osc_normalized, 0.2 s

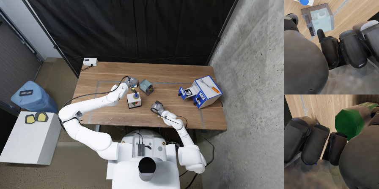R 453 -108 51, 42 -40 -81, -79 -60 -11, 60, tips -65 -131 229, -61 -202 229, -27 -140 130, -8 -146 122, 9 -152 116. L 531 98 251, -1 0 -100, 100 -8 -1, 43, tips -63 146 219, -63 199 219, -28 152 127, -8 157 118, 9 162 111. Camera -86 39 1314, 47 1 -88, 3 -100 1

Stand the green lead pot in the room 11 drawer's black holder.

[-0.002, 0.001, -0.037, 0.000, 0.000, 0.000, -0.29, 0.000, 0.000, 0.000, 0.000, 0.000, 0.000, 0.000, 0.000, 0.000, 0.000, 0.000, 0.000, 0.000, 0.000, 0.000, 0.000, 0.000, 0.000, 0.000, 0.000, 0.000, 0.09, 0.000, 0.000, 0.000, 0.000, 0.000, 0.000, 0.000, 0.000, 0.000, 0.000, 0.000, 0.000, 0.000, 0.000, 0.000]
